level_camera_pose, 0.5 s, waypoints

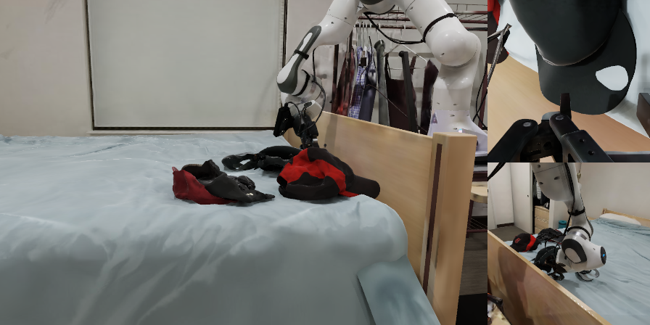R 248 263 1415, 19 61 -77, -11 79 60, 57. Camera 304, 0 20 98, 100 0 0
R562566604519561423489579560057

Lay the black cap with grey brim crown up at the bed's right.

R560566605518562424486578561056
